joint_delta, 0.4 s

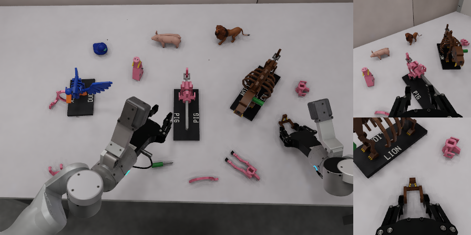R joints 72 66 -113 -100 91 1 -20, 483 -323 16, 74 17 -66, 22 -98 0, 34. L joints -22 50 45 -123 -62 27 29, 468 28 175, 78 -50 -38, -54 -84 1, 31. Camera 156 -5 848, 41 0 -91, -3 -100 -1

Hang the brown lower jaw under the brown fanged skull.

R532531511460508539492466 L500500500500500500500501
